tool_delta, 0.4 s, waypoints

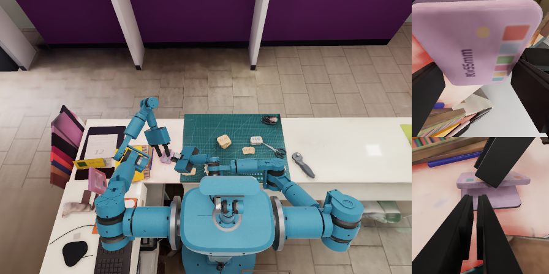R -210 1238 561, -74 62 28, 35 0 94, 4. L -267 1246 597, 27 70 -66, 82 -53 -23, 57. Camera 1284, -2 87 49, 100 3 0

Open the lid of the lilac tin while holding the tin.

R501500505500500500499 L499501499496500503494
